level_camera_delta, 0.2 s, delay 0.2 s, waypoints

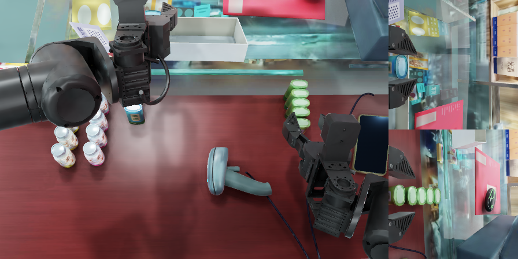R 258 753 322, 4 58 81, 100 0 -5, 55. L -66 613 489, 0 58 81, 100 0 0, 39. Camera 868, 2 93 37, 100 -2 0

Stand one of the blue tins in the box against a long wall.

R500500500500500500501 L503498511501498500489
